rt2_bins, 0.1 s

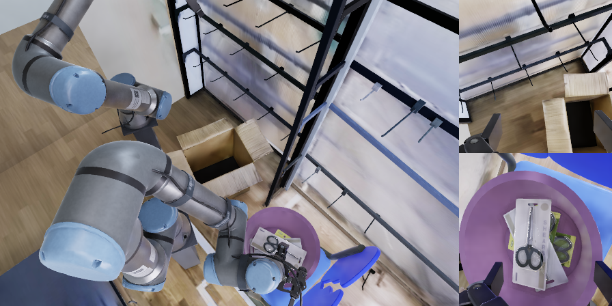R 315 -547 662, 36 8 -93, -68 -65 -32, 88. L 368 342 1036, 47 0 -88, 1 -100 0, 87. Camera 108 -606 1639, 19 47 -86, 93 -38 0

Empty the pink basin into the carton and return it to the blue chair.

0 115 128 119 132 128 120 0 128 128 128 128 128 128 1
